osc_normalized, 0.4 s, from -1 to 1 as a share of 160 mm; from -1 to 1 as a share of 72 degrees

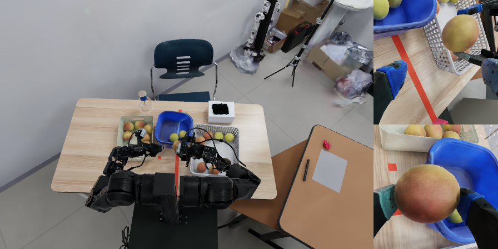R 293 -5 171, 41 76 -51, 88 -17 44, 52. L 272 83 198, 40 -77 -49, -37 -63 69, 75. Camera -185 -45 1231, 49 0 -87, 3 -100 2

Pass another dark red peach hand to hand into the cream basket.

[-0.005, 0.077, -0.002, 0.033, -0.020, 0.020, 0.02, -0.035, -0.063, 0.001, -0.030, 0.010, -0.027, -0.58]
